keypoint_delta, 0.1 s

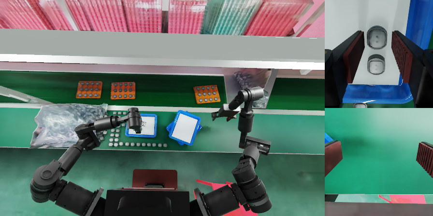R 407 1149 386, 0 100 -1, 100 0 -4, 86. L -141 1263 354, 0 100 0, -1 0 -100, 34. Camera 1286, 2 93 38, 100 -2 0

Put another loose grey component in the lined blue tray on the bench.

R500500500500500500500500500 L501498500500500496499499505
